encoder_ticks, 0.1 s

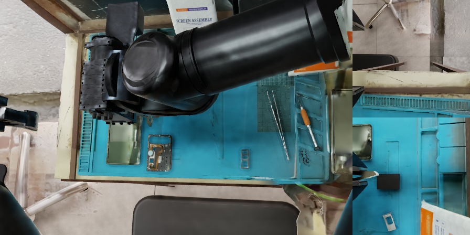R joints -77 -25 108 -116 -158 -6 -75, 289 13 55, 1 1 -100, 0 -100 -1, 14. L joints -67 79 -91 -131 150 34 72, 257 253 93, 0 0 -100, 0 -100 0, 77. Camera 145 -197 726, 18 23 -96, 3 -97 -23
1170,1764,3273,724,247,1978,1191,14,1285,2952,1018,552,3758,2436,2866,77

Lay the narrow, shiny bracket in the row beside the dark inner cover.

1164,1718,3307,642,267,1937,1198,4,1285,2952,1018,552,3758,2436,2866,78
